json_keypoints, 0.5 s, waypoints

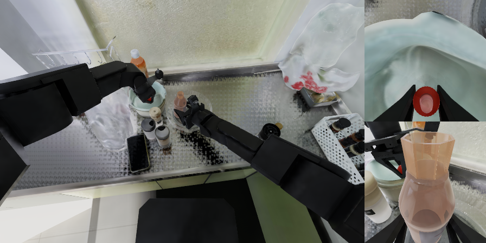R 607 32 72, 68 68 -26, 71 -71 0, 51. L 664 175 55, 11 -14 -98, -76 -65 0, 29. Base. Camera 218 25 639, 49 0 -87, 0 -100 0
{"right": {"points": [525.0, -49.6, 103.4, 582.0, 57.4, 72.5, 631.9, 7.4, 72.3]}, "left": {"points": [650.1, 191.7, 172.7, 644.8, 159.0, 54.7, 682.6, 190.9, 54.6]}, "base": [0.0, 0.0, 0.000]}

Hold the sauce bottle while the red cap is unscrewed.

{"right": {"points": [525.0, -49.7, 103.3, 573.4, 66.0, 72.6, 640.6, -1.3, 72.2]}, "left": {"points": [650.0, 191.6, 172.7, 637.0, 152.2, 54.8, 690.3, 197.4, 54.6]}}
